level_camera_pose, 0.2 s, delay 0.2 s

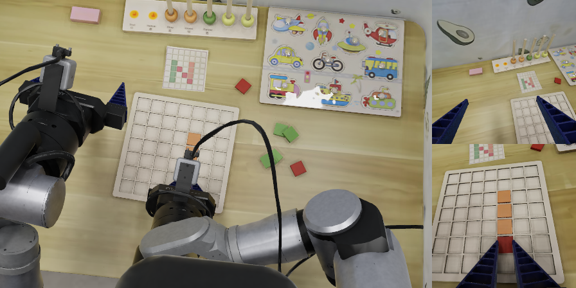R -58 1106 195, 3 75 66, 98 10 -16, 24. L -207 891 329, 22 56 80, 96 0 -26, 103. Camera 1126, 0 97 24, 100 0 0
R485777299503575566598510484024 L448723332522556580596500474103

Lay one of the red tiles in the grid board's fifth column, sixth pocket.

R486777299503575566598510484039
